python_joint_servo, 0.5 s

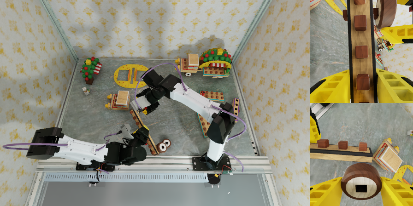R joints 48 104 99 -59 -22 -77, 238 63 208, -3 55 -83, 76 55 34, 51. L joints -88 65 24 1 -65 -97, 142 56 152, 90 -35 -27, 3 -55 83, 31. Camera -165 3 954, 49 -1 -87, 0 -100 1
right.servo_j([0.844, 1.819, 1.734, -1.037, -0.387, -1.340])
right.gripper.move(0.051)
left.servo_j([-1.543, 1.131, 0.420, 0.023, -1.136, -1.691])
left.gripper.move(0.031)

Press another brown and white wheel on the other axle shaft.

right.servo_j([0.844, 1.832, 1.729, -1.038, -0.396, -1.335])
right.gripper.move(0.009)
left.servo_j([-1.548, 1.132, 0.441, 0.048, -1.142, -1.682])
left.gripper.move(0.000)
